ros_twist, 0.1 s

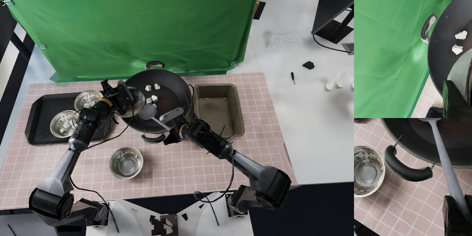R 244 -48 253, 38 32 -87, 51 -85 -9, 15. L 418 148 314, 82 -27 -50, -57 -37 -74, 8. Camera -94 -42 1026, 46 -2 -89, -6 -100 -1

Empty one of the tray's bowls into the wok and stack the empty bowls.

right_twist: {linear: {x: 0.214, y: 0.029, z: 0.001}, angular: {x: 0.00, y: 0.00, z: 0.00}}
right_gripper: {position: 0.000}
left_twist: {linear: {x: -0.202, y: 0.169, z: -0.083}, angular: {x: -1.12, y: 0.66, z: 0.49}}
left_gripper: {position: 0.000}
